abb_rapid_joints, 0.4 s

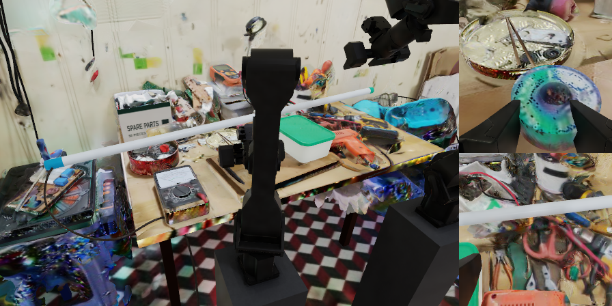R joints 1 70 74 -44 0 -1, 356 -228 277, 77 0 -64, 1 -100 1, 86. L joints -24 99 20 55 -17 -7, 366 118 43, 91 -10 -39, -11 -99 0, 27. Camera -321 391 473, 82 -26 -51, -31 -95 0
T_ROB_R: MoveAbsJ [0.6,70.5,74.0,-43.7,0.5,-0.6], vmax, fine, tool0;
T_ROB_R: g_MoveTo 86.0;
T_ROB_L: MoveAbsJ [-24.4,99.3,19.9,55.0,-16.6,-7.2], vmax, fine, tool0;
T_ROB_L: g_MoveTo 26.9;

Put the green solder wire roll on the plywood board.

T_ROB_L: MoveAbsJ [-24.3,95.5,20.1,50.0,-16.3,-7.5], vmax, fine, tool0;
T_ROB_L: g_MoveTo 66.4;
